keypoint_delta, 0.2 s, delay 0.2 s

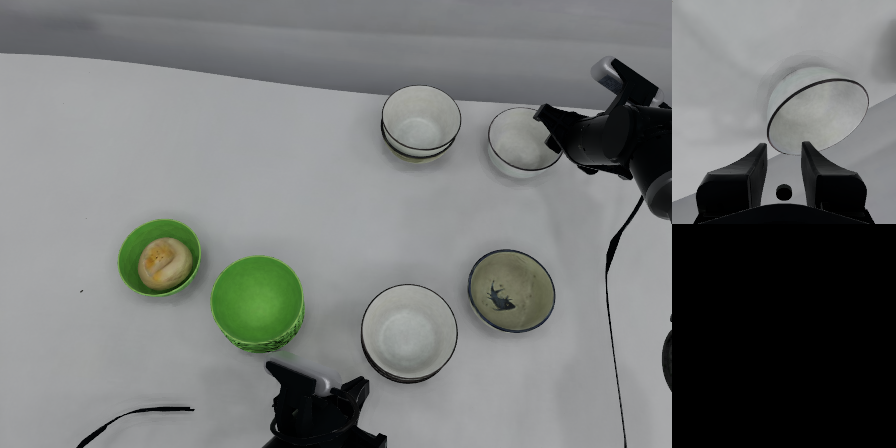R 323 651 413, 3 87 49, -83 -25 49, 28. L 33 700 88, 56 57 60, -83 42 38, 0. Camera 751, 0 91 41, 100 0 0

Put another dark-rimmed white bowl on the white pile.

R506507500508504492501504498 L500500500
